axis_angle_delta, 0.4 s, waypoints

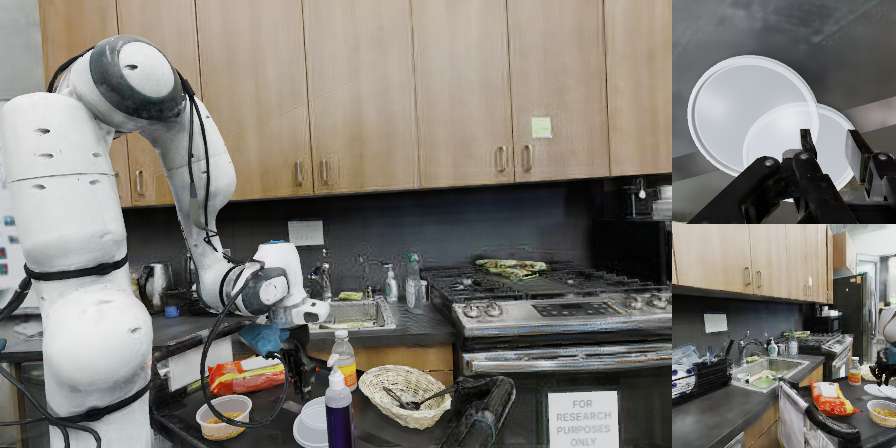R 376 -7 64, 9 -2 -100, 34 94 2, 30. Camera -174 -537 459, 81 59 -3, 59 -81 -7

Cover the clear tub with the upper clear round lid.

position: 0.6 -0.4 -4.1; rotation: 0.17 0.90 0.39 0.2; gripper: 3.0
